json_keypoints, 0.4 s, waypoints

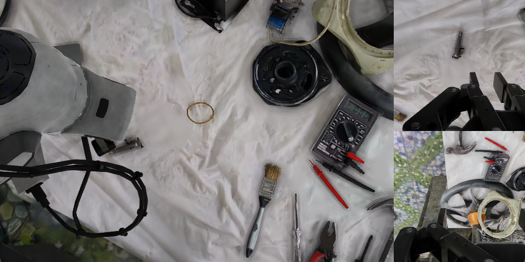R 345 -333 386, 44 0 -90, -1 100 0, 88. L 335 161 161, 12 -2 -99, 56 83 5, 26. Camera 250 -46 886, 18 9 -98, 46 -89 0
{"right": {"points": [291.7, -333.2, 493.2, 345.3, -387.3, 385.8, 344.7, -278.9, 385.6]}, "left": {"points": [320.8, 164.2, 279.9, 348.3, 180.3, 162.0, 322.5, 142.4, 159.7]}}

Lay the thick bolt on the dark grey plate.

{"left": {"points": [338.6, 114.1, 200.5, 355.2, 129.9, 80.4, 322.1, 97.7, 80.5]}}
